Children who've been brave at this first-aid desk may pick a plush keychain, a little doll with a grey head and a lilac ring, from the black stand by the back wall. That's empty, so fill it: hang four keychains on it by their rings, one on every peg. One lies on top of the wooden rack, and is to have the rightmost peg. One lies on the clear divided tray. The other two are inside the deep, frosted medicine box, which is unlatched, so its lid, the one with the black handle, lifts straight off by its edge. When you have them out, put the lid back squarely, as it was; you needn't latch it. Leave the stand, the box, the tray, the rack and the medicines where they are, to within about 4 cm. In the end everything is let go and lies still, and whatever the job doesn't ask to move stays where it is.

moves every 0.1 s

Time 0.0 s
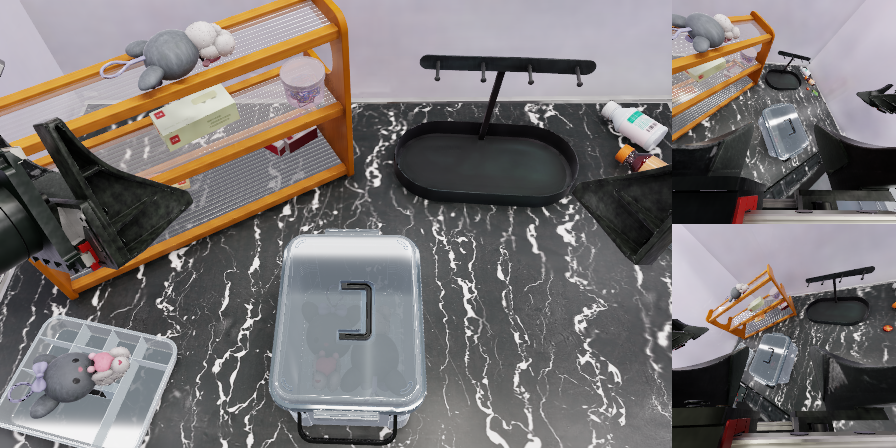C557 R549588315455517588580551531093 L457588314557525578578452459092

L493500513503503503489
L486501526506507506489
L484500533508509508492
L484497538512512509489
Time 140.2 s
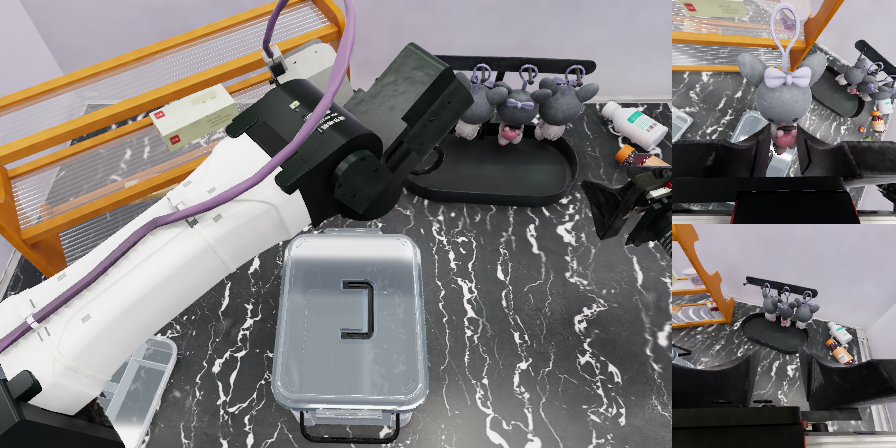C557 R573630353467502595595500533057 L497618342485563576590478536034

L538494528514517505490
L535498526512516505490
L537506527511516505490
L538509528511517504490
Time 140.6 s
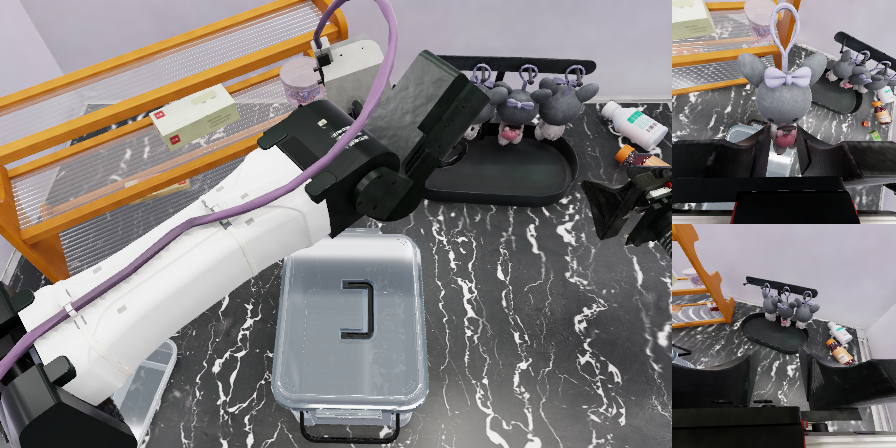C557 R573630353467502595595500533057 L503621347491558581596483523034

L539511528511518502490
L541514528511518501490
L542514529512519500490
L543514531512519500490
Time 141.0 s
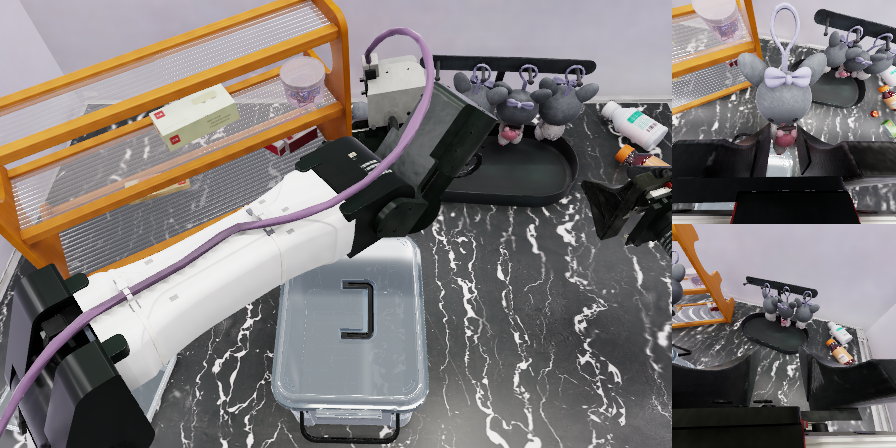C557 R573630353467502595595500533057 L512633354502554584599490504034

L534504524511514498490
L533503526511514498490
L530504528511514498490
L531506531511514498490
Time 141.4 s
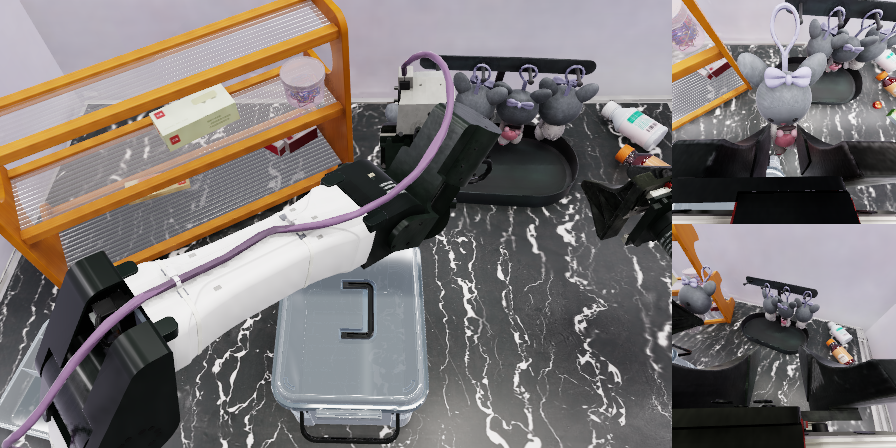C557 R573630353467502595595500533057 L519640359512550585599494489034

L526510531511512498490
L521508529510510497490
L517500525510508496490
L516490522510506494490
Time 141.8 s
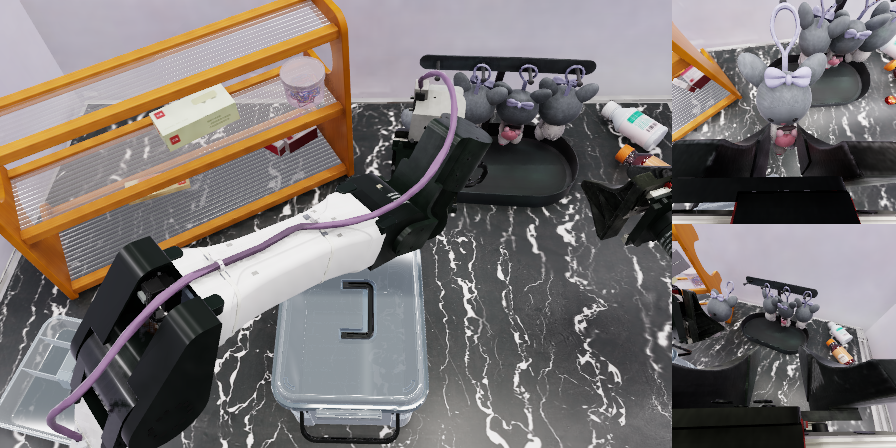C557 R573630353467502595595500533057 L522649365518549585598498481034

L513487520510504493490
L511487517509503493490
L509489516508502494490
L508490515508501494490
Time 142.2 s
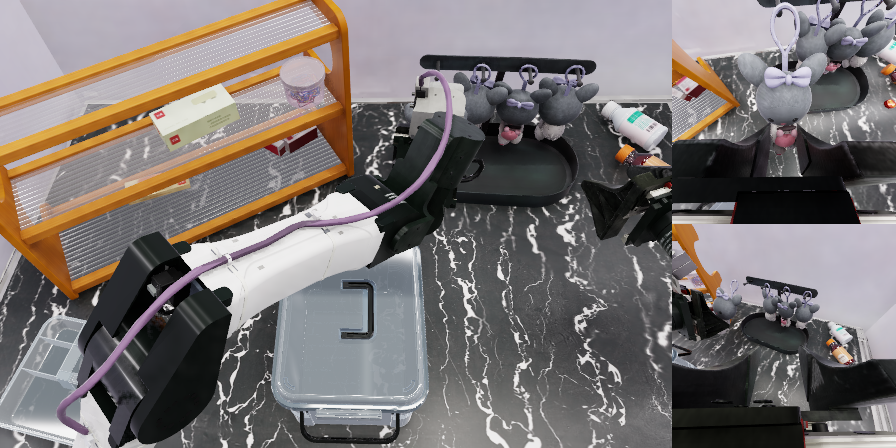C557 R573630353467502595595500533057 L523650369521546587598497478034

L507491515507501494490
L507491514507501494490
L507491514507501494490
L507488511507501494490
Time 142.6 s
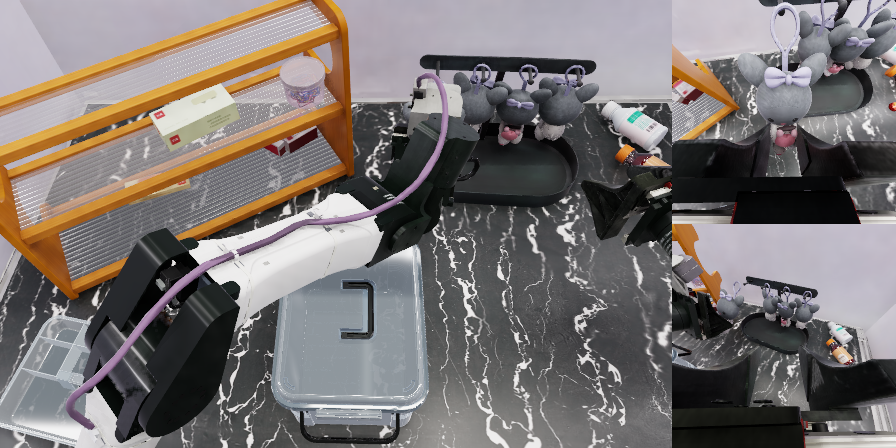C557 R573630353467502595595500533057 L523652371521545587597497478034

L507487509506501495490
L508486507506501495490
L508485507506501494490
L508485507506501494490
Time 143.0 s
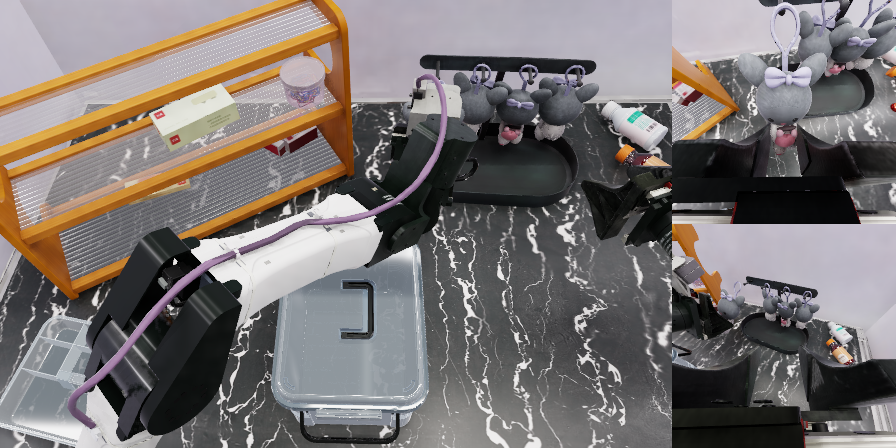C557 R573630353467502595595500533057 L523652372521544587597498478034

L508485506505500494490
L508486506505500495490
L507486506505500495490
L507485506505500495490
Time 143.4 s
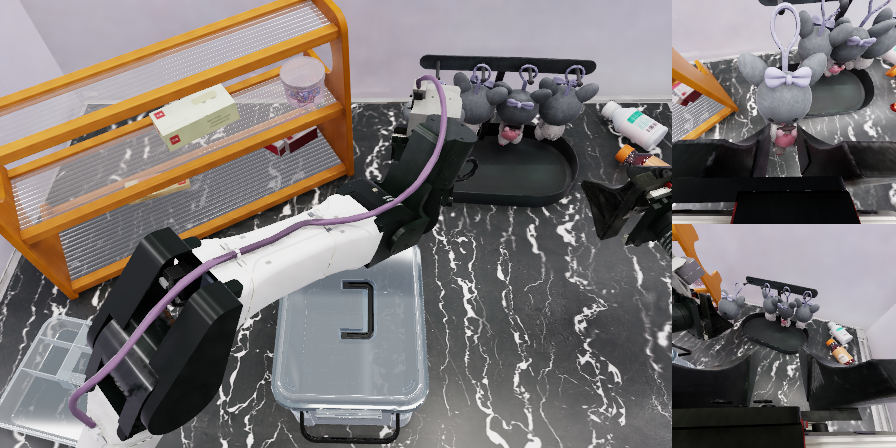C557 R573630353467502595595500533057 L523653372521544587597498477034

L507484506505500494490
L507484506505500494490
L507484506505500494490
L507484506505500494490
L507484506505500494490
L507485506505500495490
L506487505504500496490
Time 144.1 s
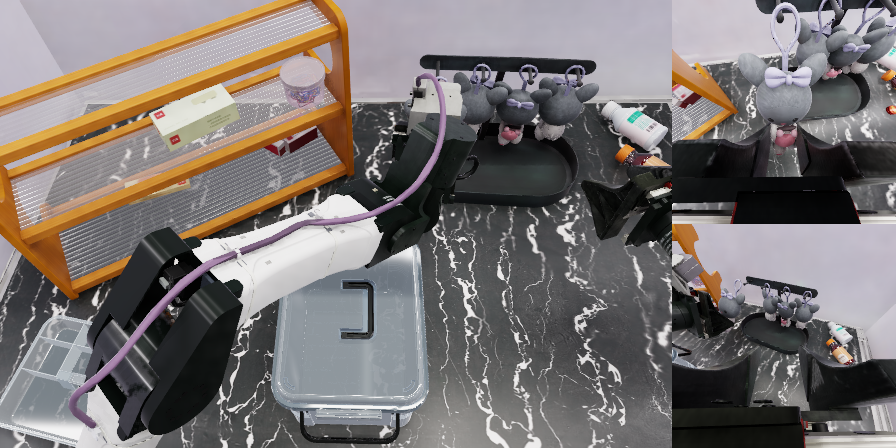C557 R573630353467502595595500533057 L524651372522542588597496477034

L505489503503500497490
L504491503502500497490
L503492502502500498490
L503492502502500498490
L503492502
L503492502
L503492502
L503492502
L503492502
L502493508502500498509
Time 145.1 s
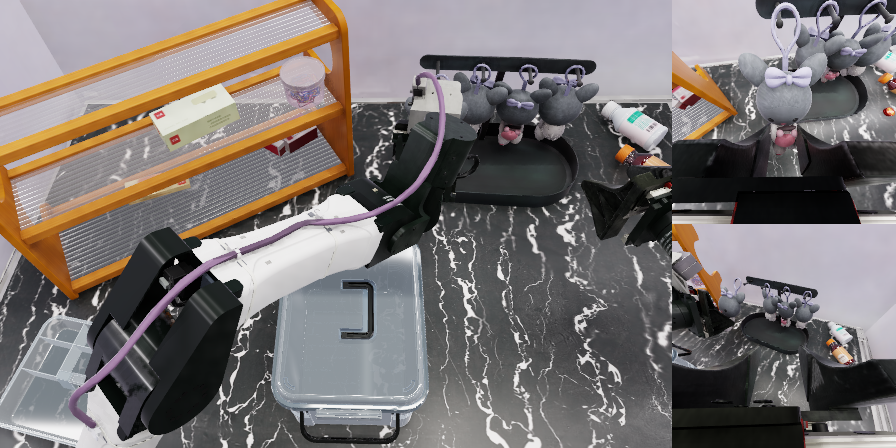C557 R573630353467502595595500533057 L524651373523541589597495477034

L502493515
L501494520
L500494523
L500495516
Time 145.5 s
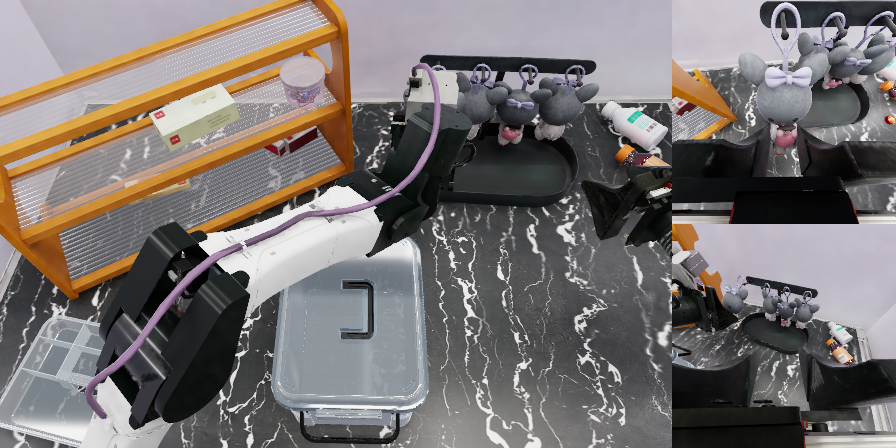C557 R573630353467502595595500533057 L524651378522539589597493478035

L501498509
L503502504
L504504502
L504506503
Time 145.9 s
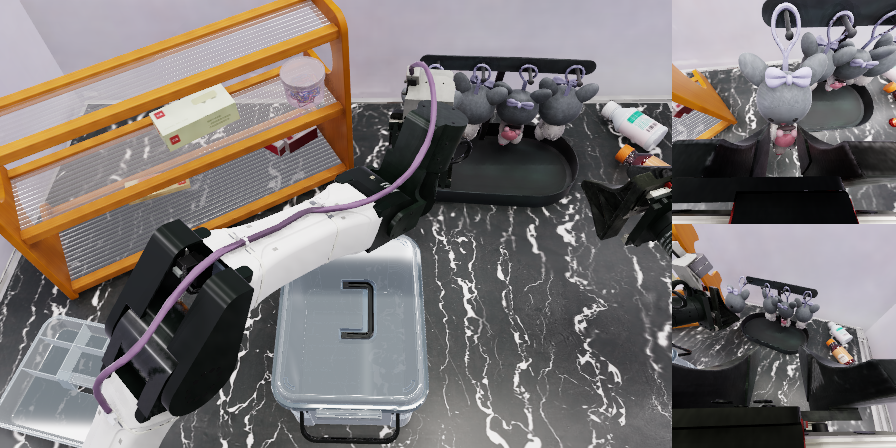C557 R573630353467502595595500533057 L524652380522540589597494478035

L504504503
L503503503
L503503503
L502502503
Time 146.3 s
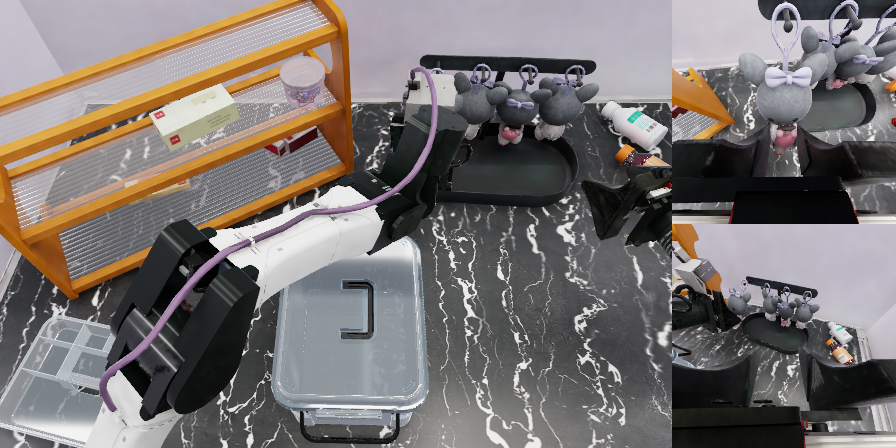C557 R573630353467502595595500533057 L524654380523540589597494478035

L502503503
L501503502
L500502501
hold
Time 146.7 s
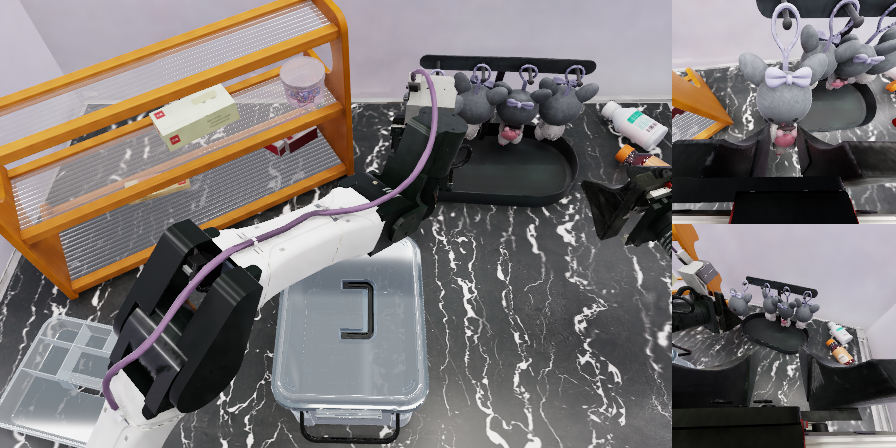C557 R573630353467502595595500533057 L525655380523539589597493478035

hold
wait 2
L500501505
L500502509
L501503513
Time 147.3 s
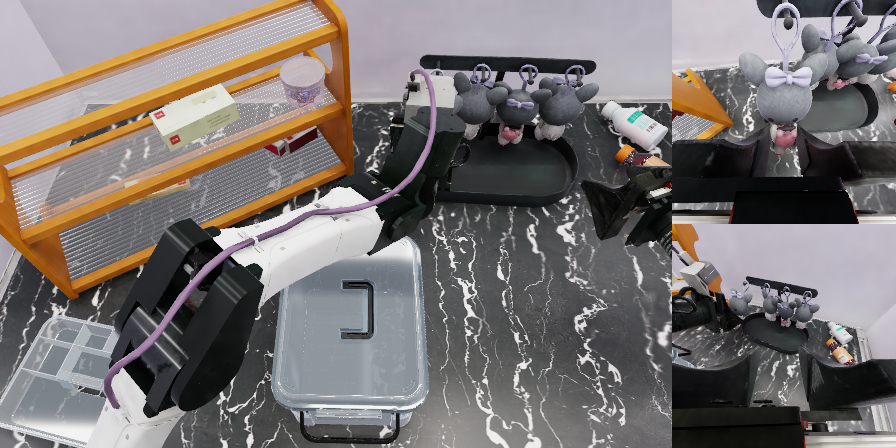C557 R573630353467502595595500533057 L524656382523539589597494477035

L502500515
L502503515
L502507513
L503509512
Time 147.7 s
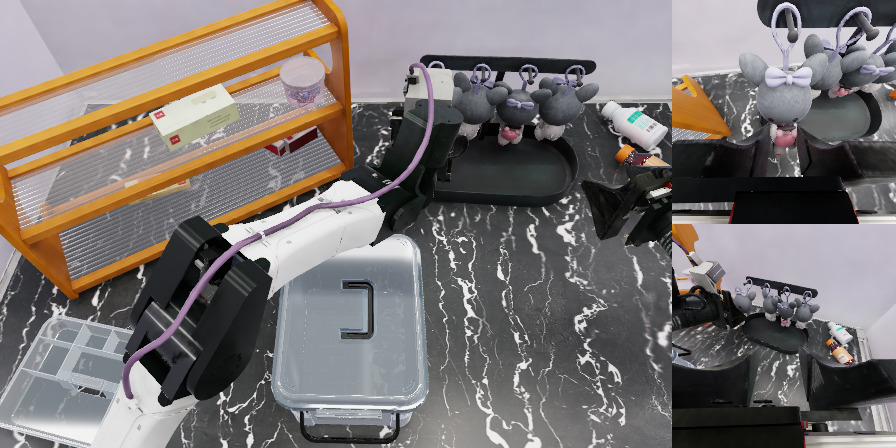C557 R573630353467502595595500533057 L525656387524537590597493477035

L503512510
L501510506498501502500
L500508502497501502500
L500506500497501502522
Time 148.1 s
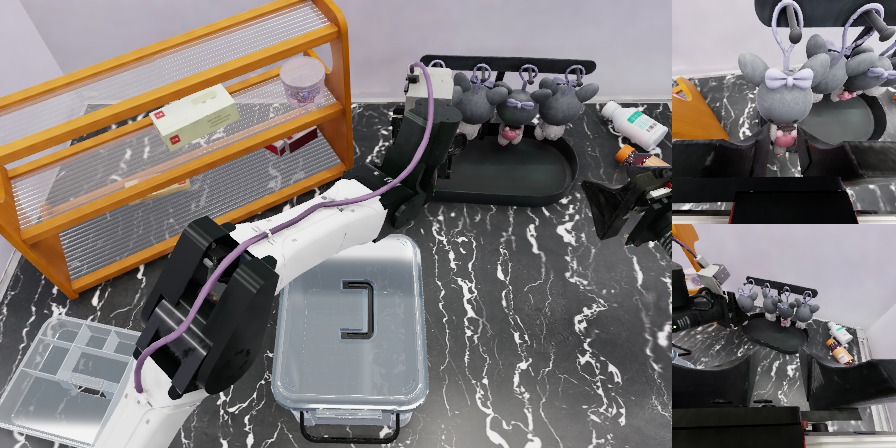C557 R573630353467502595595500533057 L526658389524536590597492477037

L501505499497501502522
L501504499497501502517
L501502499
hold
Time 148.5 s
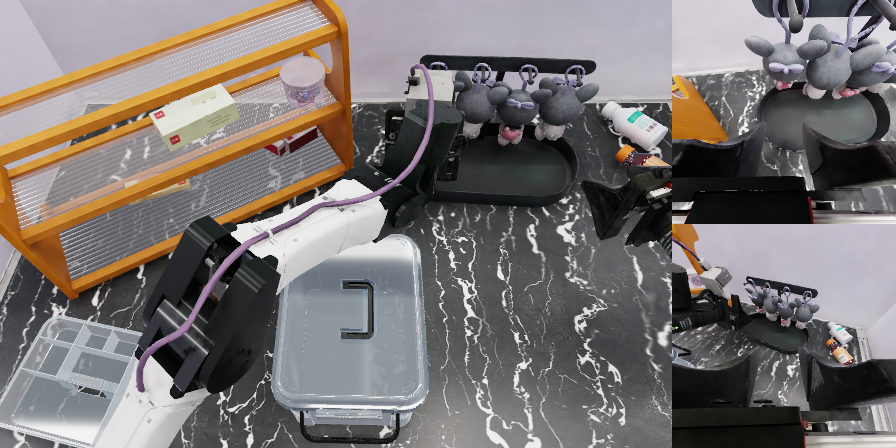C557 R573630353467502595595500533057 L526660389524538589597493477056

hold
hold
L499494491
L496489481
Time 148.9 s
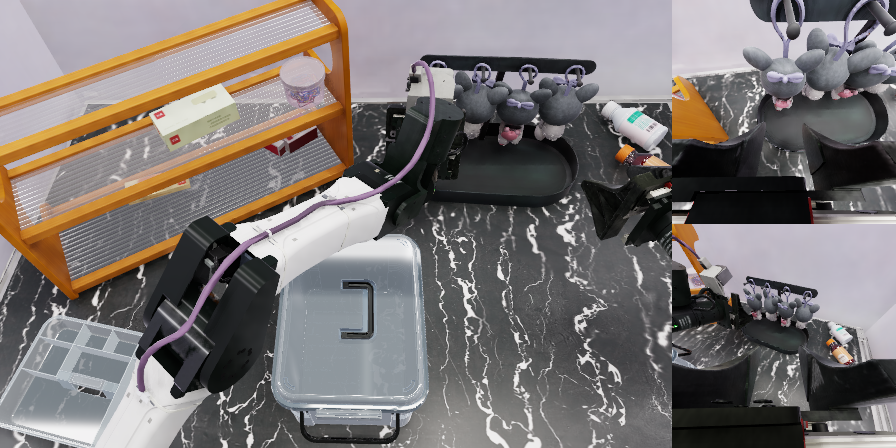C557 R573630353467502595595500533057 L526660389524539589597494477056

L496480473
L497464466
L501434465504499497500
L504432473506499495500
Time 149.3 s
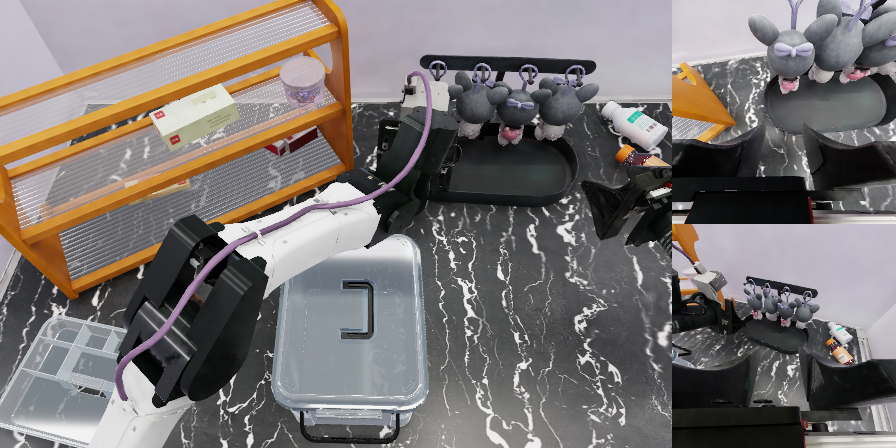C557 R573630353467502595595500533057 L522661383522545587597497477056

L505428470506499495500
L500436464504498496500
L493443457
L485442450
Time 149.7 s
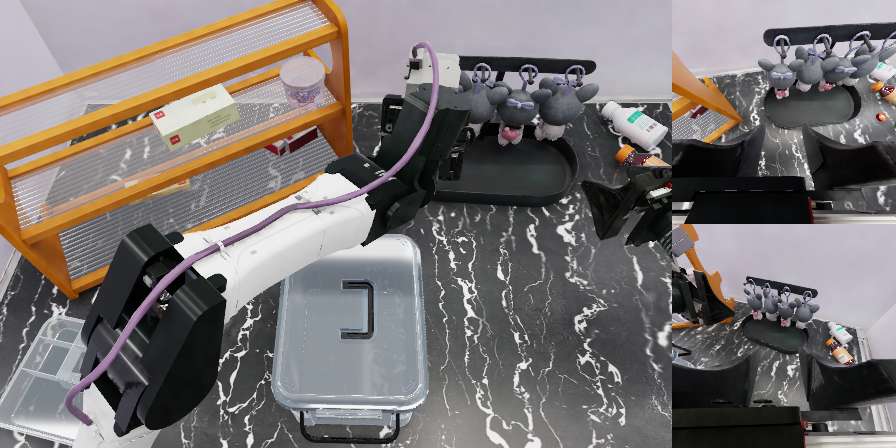C557 R573630353467502595595500533057 L523641374524540588597495476056

L481438446
L475439444501498498500
L472442444501497498500
L478461459500497499500
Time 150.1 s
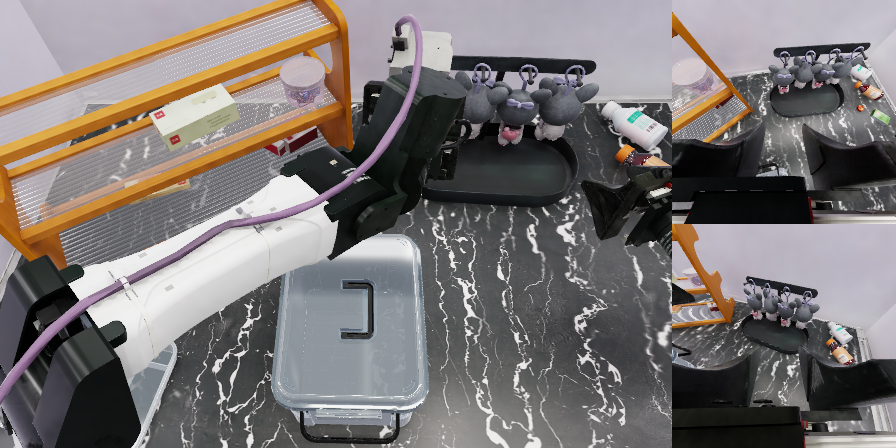C557 R573630353467502594595500533057 L517623361525538589597494475056

L486480473
L493497485
L495507489498498501500
L497506490
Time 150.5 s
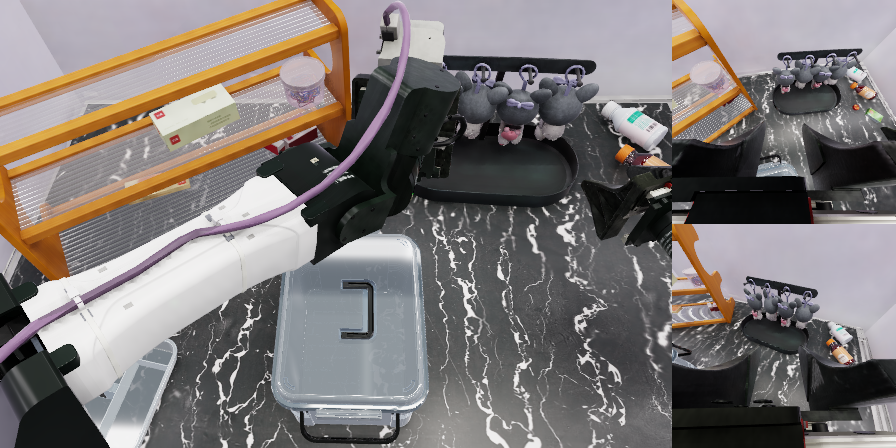C557 R573630353467502594595500533057 L515619358525538589597494476056

L497504491
L498501491
L498500491
L498500491
L498500491
L498500491
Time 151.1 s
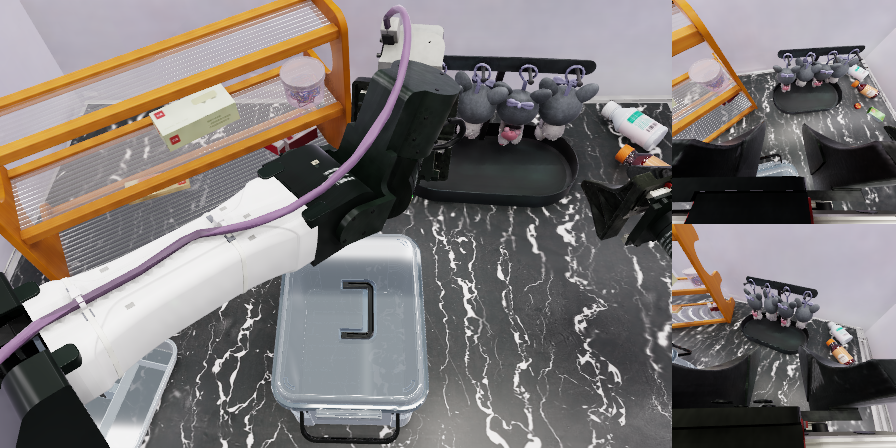C557 R573630353467502594595500533057 L514621358524539589597495476056

L498500491
L498497492
L499491494
L499487497502499497500
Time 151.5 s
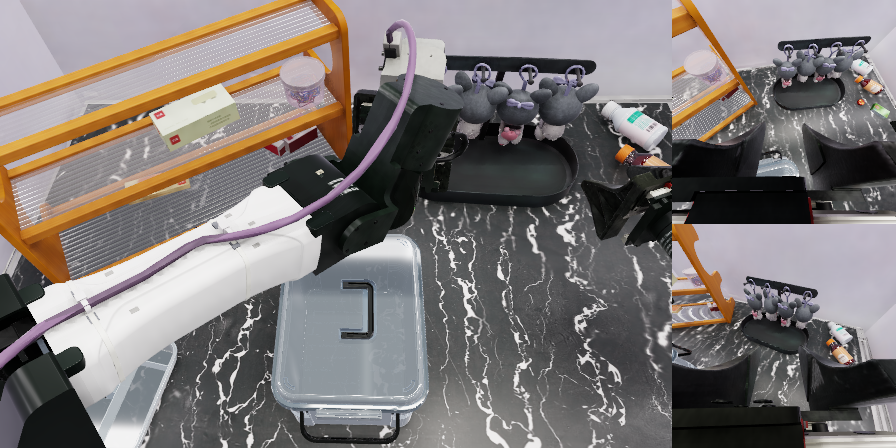C557 R573630353467502594595500533057 L514623356523541588597496477056

L498488499502499498500
L498490499
L499491499
L499491499
L499491499
L499491499
L499491499
L499491499
L499491499
L499491499
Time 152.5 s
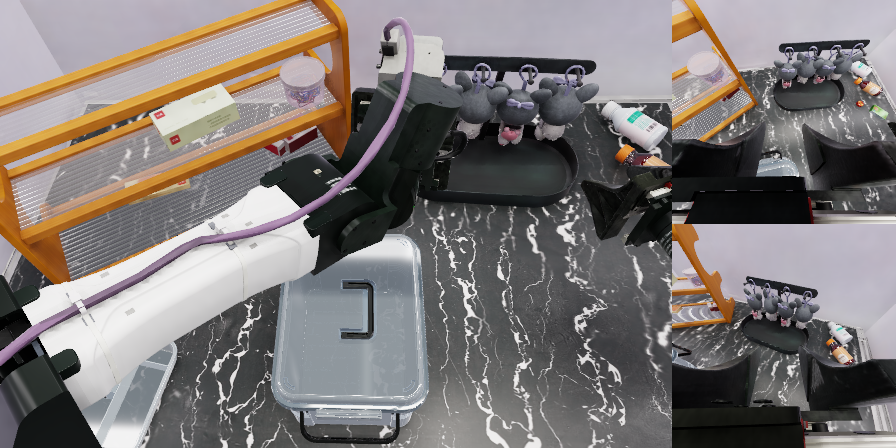C557 R573630353467502594595500533057 L514622356523540589597495477056

L500492499
L500495499
L501498500
hold
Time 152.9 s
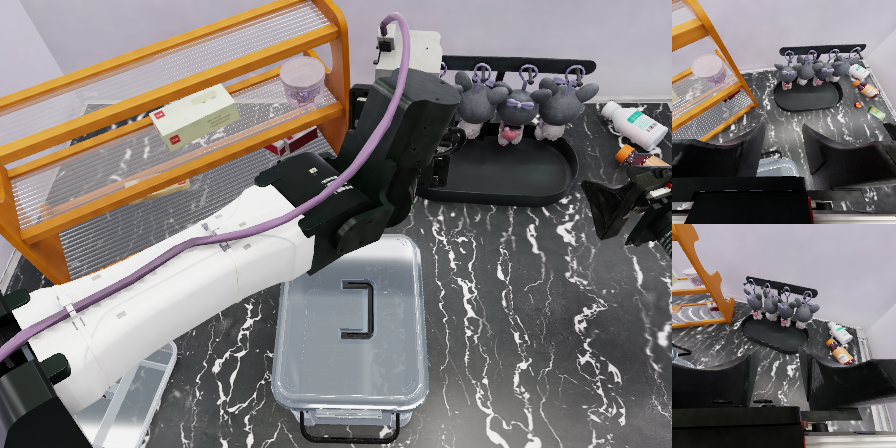C557 R573630353467502594595500533057 L514620356523539589597494477056

hold
hold
hold
hold
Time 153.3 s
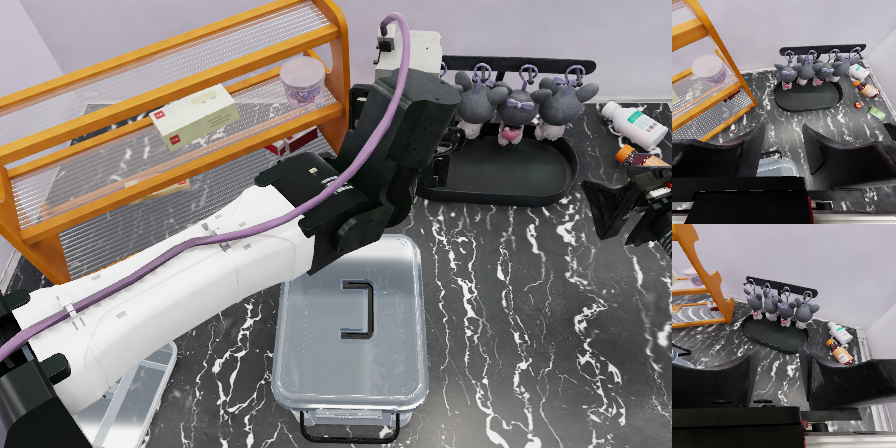C557 R573630353467502594595500533057 L514620356523539589597494477056

hold
hold
hold
hold
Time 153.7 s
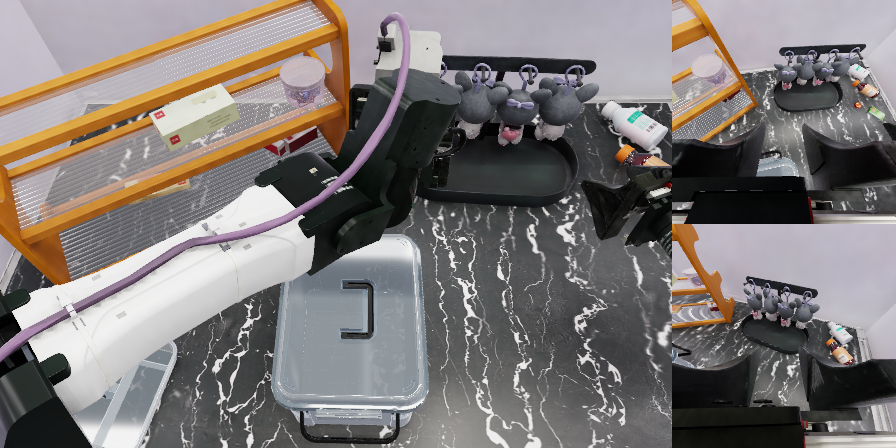C557 R573630353467502594595500533057 L514620356523539589597494477056

hold
hold
hold
hold
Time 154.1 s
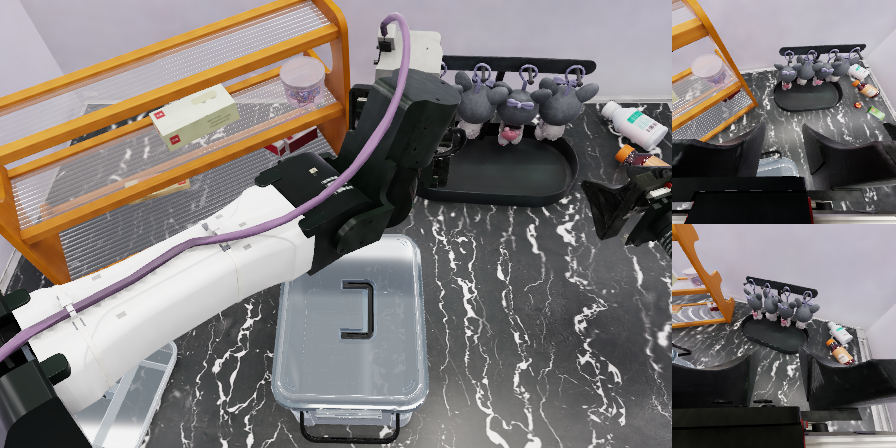C557 R573630353467502594595500533057 L514620356523539589597494477056

done
